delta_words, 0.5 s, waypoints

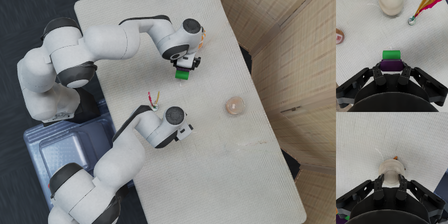R 23 1400 99, 0 100 -1, -80 -1 -59, 46. L 74 1386 368, -4 98 -20, -98 0 19, 59. Camera 1495, 0 99 11, 100 0 0

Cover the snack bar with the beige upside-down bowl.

R left 9 near 33 tipaway 1 ccw 1 close 40 L right 0 tipaway 0 close 40
